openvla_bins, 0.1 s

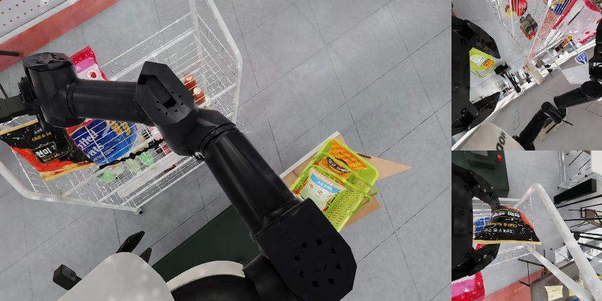R -490 -38 842, -43 40 81, -49 -86 16, 90. L -200 226 792, 64 -76 13, 42 20 -88, 94. Camera 936, 0 -22 -97

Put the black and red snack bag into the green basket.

127 127 124 119 131 140 220 128 128 128 128 128 128 255
